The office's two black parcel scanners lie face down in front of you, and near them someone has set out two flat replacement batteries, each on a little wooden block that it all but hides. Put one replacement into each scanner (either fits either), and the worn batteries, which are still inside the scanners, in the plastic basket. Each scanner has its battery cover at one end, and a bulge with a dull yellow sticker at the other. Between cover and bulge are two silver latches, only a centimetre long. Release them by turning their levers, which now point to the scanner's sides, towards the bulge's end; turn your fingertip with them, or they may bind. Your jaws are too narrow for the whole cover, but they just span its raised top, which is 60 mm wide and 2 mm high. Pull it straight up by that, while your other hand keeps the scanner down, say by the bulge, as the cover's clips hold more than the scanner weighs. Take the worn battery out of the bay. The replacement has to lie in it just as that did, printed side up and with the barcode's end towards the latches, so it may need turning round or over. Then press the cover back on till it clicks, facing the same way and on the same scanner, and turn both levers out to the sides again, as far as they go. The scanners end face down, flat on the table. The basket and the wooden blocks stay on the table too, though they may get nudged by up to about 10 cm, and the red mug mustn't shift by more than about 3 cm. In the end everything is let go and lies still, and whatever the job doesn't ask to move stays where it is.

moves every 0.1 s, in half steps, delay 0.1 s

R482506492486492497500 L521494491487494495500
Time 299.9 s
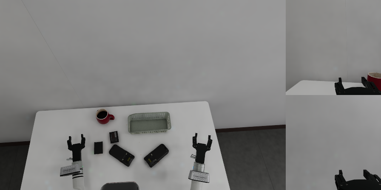C562 R581763331516463592598499483062e573744233 L404790338482495598598498517063e424746234

R465512485472486496500 L543488481471488490500
R465514476467482497500 L551480467465486485500e519492341
R464516478466482495500 L552476460462484481500e577494364
R464516478466482495500 L557476463464484478500e630496403
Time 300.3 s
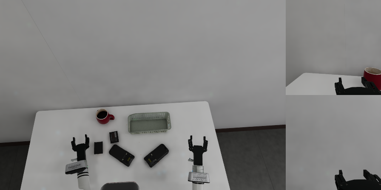C562 R573765328505481598600493494062e585738220 L411788336475513596597501525063e425746216

R464516478466482495500 L557482468470484476500
R463516477466482495500 L560486472470482476500e536498488
R461518476466484495500 L565488470465482476500
R460518477466484495493 L573500468459484475500
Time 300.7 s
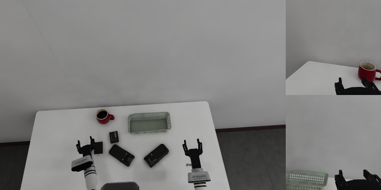C562 R565768324492505599599488509062e595728210 L420784330467536587593500536063e438746207

R460516477465482496493 L569500475465484476500e471520587
R460514477465482496488 L557496480469486485491e469516616
R458516476467482497491 L558496482469490490491
R456516475465484501487e545460530 L557498484472498493486
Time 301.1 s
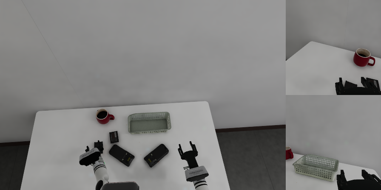C562 R557772320480530593596486525051e600720206 L433785323464563569588498547058e435749223

R455514477464484503491 L558500487473506494491e500492594
R457516478463482497486e586426633 L551506487474518497488e486488570
R462514481467482493490 L543506490477528501491
R461512483469482494487 L535510487478530502488
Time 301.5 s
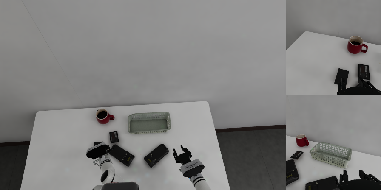C562 R546776314469556577591495541033e612708225 L445787319473578557593506537041e434747241

R461510483467482493491 L536512486478528499491e474484543
R452512480475480491487 L533514486478526499488e467480550
R442516477483478493490 L527510492481526501491
R455514482489484496494 L517508494487518502495
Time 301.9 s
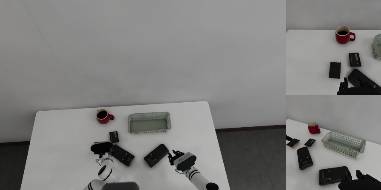C562 R538779310464570562585499552019e614699245 L451790316483585549598509519029e430744248

R457512483493484496492e482500552 L516508493488514500491e480482532
R446520474496480495493 L519512490486518501492e473476540
R435522473496478495500 L517510494486520504495
R459514484497488498500 L511506497492512502500
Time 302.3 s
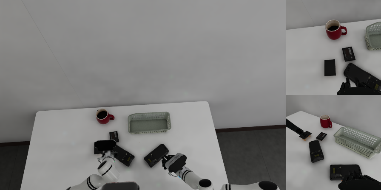C562 R528783305458574552578499563009e610699256 L456792314488590542599510506019e427741254

R459514484497488498492 L512508495491512500492
R450524474494482494492 L516512493487516499492e481478530
R434524470494478494500 L520512493486518501495e481472538
R459514484497486496500 L509504500492512502500
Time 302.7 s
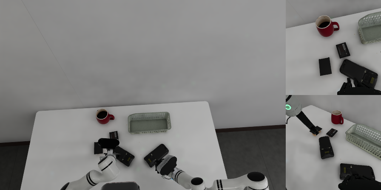C562 R518787300455577545570499572000e604703264 L459795312492593535599510494012e425739258

R460518482497486498500 L512508495491512500495
R452532475496482495500 L518514492487518499495
R441532471496478495500 L521514491484520500500e495478529
R463518484497488498500e462502534 L511506497491510500500e492480526
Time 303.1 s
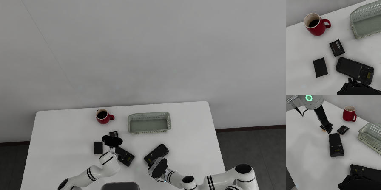C562 R508792295453580537561499580000e597706271 L463797311496596527598509482005e425736262

R477526492497490498500e472498525 L513510498490514501495
R481538494497486496500 L521518491483522502495
R484530491497488498500 L520512493487516499500
R493510496 L520514493487516499500
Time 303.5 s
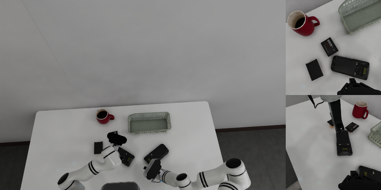C562 R503798293451582531554500584000e591707277 L466800309498598518595508469000e425732267

L519518490484520500500
L520516493487516499500e508480523
L511508497494508499500e502484517
L503508502496508500500
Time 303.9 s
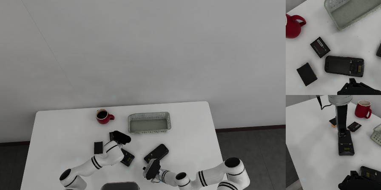C562 R503799293451582530552501585000e590707277 L470803307500600509591504458000e427729271

L500512500493510501500
L504514497490510501500
L505512498491510500500
L507512499491510500500
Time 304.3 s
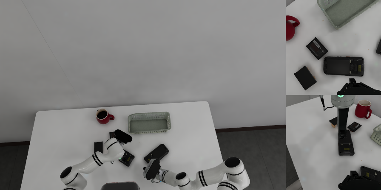C562 R503799293451582530552500585000e590707277 L469806307500600503587502451000e428728273

L505510498493508501500
L504504500
hold
hold
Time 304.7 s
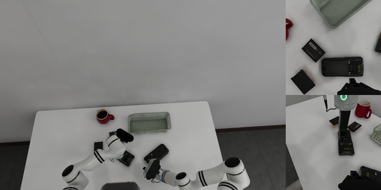C562 R503799293451582530552500585000e590707277 L470807307499600500585500448000e430727274

hold
L503514502
L507528504
L503524502
L502520501
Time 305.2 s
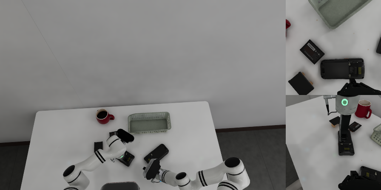C562 R503799293451582530552500585000e590707277 L471810308500600500585500448000e431728274

L501520503500502500500
L502518501
L500516500
L500510500e493492505
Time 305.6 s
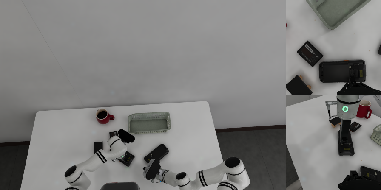C562 R503799293451582530552500585000e590707277 L471814308500600500585500447000e432728273

L498510499e492492507
L497508505
L496510503
L500510500
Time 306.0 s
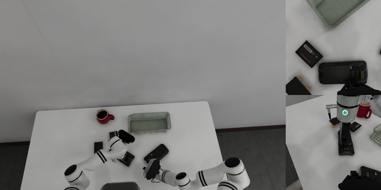C562 R503799293451582530552500585000e590707277 L471816309500600500585500447000e432727274

L501508498
L498504499
L498504499
L498504499
L498504499
L498504499
L498504499
L498504499
L498504499
L498504499
L498504499
L498504499
L498504499
L498504499500454500500
L498504499500408500500
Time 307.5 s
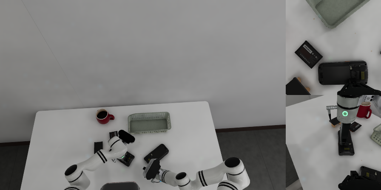C562 R503799293451582530552500585000e590707277 L471816309500600500589500454000e432728274

L498506495500398500500
L498506495500398500500
L499506493498398499500
L499506493497398501500
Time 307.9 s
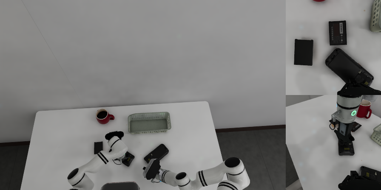C562 R503799293451582530552500585000e590707277 L471816309501600501592499539000e435731271

L499506493497424501500e506502497
L501504494500450500500e496498503
L501504494498464499500
L501504494498472499500
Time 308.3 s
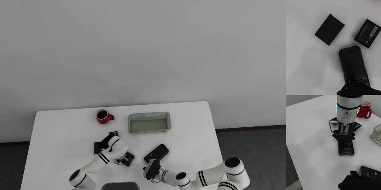C562 R503799293451582530552500585000e590707277 L471816309500600501566499575000e437732270

L502496497498484499500
L504486500
L503488502500452500500e500490509
L501496503500404500500e505498503
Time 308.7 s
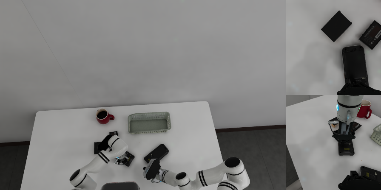C562 R503799293451582530552500585000e590707277 L472815309501600500554499584000e437732270

L497500501500396500500
L498502499499396502500
L501502494497394501500
L501502494498394499500
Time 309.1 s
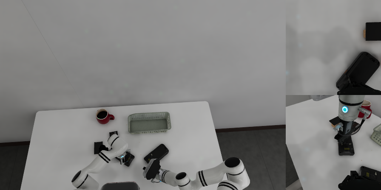C562 R503799293451582530552500585000e590707277 L472814310500600501466499594000e440733269

L501504494498396499500e503508490
L500504496498394499500e501504494
L507502516500442500500
L517502530500490500500
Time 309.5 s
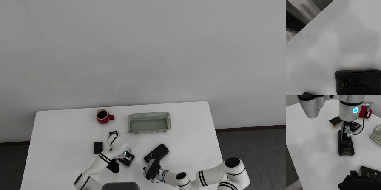C562 R503799293451582530552500585000e590707277 L472815310500600500416500555000e442734268

L516498525
L513498521
L513500521e506468531
L516498525e505466532
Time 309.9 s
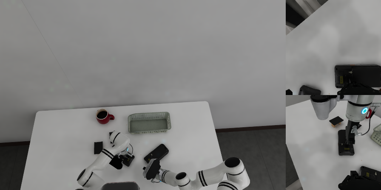C562 R503799293451582530552500585000e590707277 L475815314501600500415501553000e445731271

L504500518
L498506508
L497512501
L500512500
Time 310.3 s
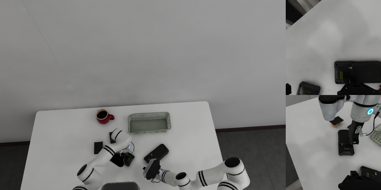C562 R503799293451582530552500585000e590707277 L477816317501600500415500553000e445727275

L501506498499546502500
L501504498502592501500e489484515
L500504500500602500500e485484514
L500504500498600499500
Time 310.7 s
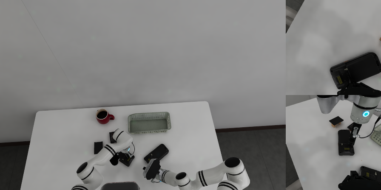C562 R503799293451582530552500585000e590707277 L477816317500600501448499586000e445725277

L500504500500600500500
L499504502501600498500
L499506502501574498500
L499506502503548499500
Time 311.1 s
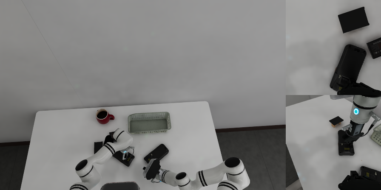C562 R503799293451582530552500585000e590707277 L477816317500600500521500598000e444723278

L501504503502536501500
L499506502500528500500
L497496498500514500500
L494486494
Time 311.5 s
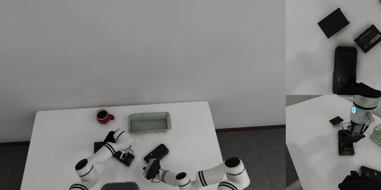C562 R503799293451582530552500585000e590707277 L477816317500600500546500589000e443722279

L492490493
L492498498e488492505
L497502498e493492505
L500498504
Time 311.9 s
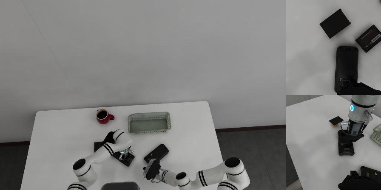C562 R503799293451582530552500585000e590707277 L476815316500600500546500589000e441722279

hold
hold
hold
hold
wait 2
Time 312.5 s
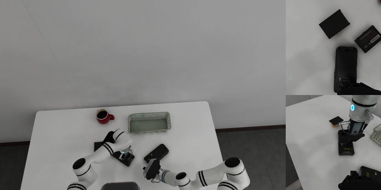C562 R503799293451582530552500585000e590707278 L476815316500600500546500589000e441721279

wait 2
R475510516 L490498501500502500540
R452518533 L481496505500504500540
R449514529 L479496504500504500540
R449514526500500500500 L480496503500504500533
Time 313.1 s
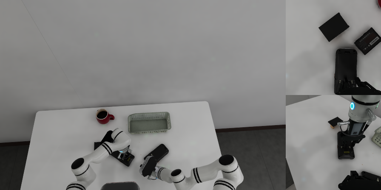C562 R497802298451582530552500585000e583708281 L474814317500600501548499588041e439721280

R443518532 L479498500500504500520
R440516533 L478498502500502500509
R447518530499500502500 L480498503498504499500
R453516526 L482498504
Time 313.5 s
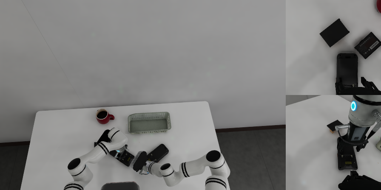C562 R486806305452582530553500585000e572710285 L470813318500600501551499586060e436721279

R460514521 L483498502500502500500
R465510517502500501500 L486498501
R480506507 L491500500
R487510502 L491500500500502500500
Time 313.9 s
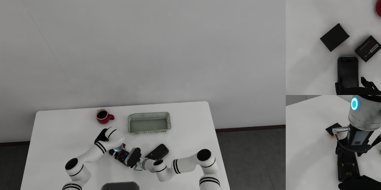C562 R481808309451582531553500585000e566711286 L468813318500600501551499586060e434720280

R491516504 L488498500
R492518502 L486498501497502501500e488490505
R491516500 L488498500
R493514501 L490496506501502498500
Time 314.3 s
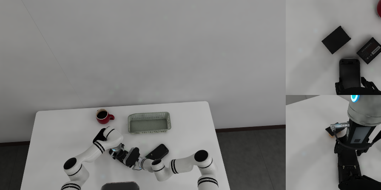C562 R479811310451582531553500585000e563713286 L465812318500600500552500585060e432720280

R497508498 L495498502
R499508497
R499510497
R499510497
